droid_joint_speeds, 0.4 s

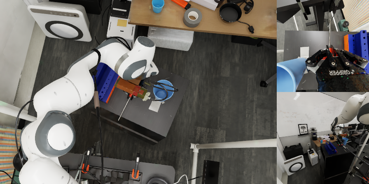R joints 51 61 -63 -105 53 96 -22, 497 -8 59, -45 12 -88, 26 97 0, 16. Camera 244 -86 1257, 23 4 -97, 16 -99 0

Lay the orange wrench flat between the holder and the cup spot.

[-0.03, 0.09, 0.03, 0.05, 0.06, 0.01, -0.01, 1.00]
